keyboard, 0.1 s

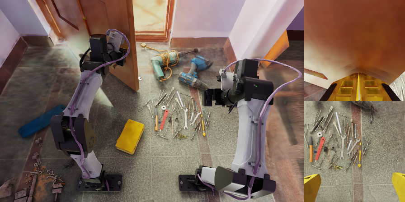R 279 572 366, -1 90 44, 100 1 1, 94. L -123 545 620, 40 38 84, 90 0 -43, 0. Camera 873, 1 85 53, 100 -2 0

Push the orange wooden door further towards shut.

L> d5 w5
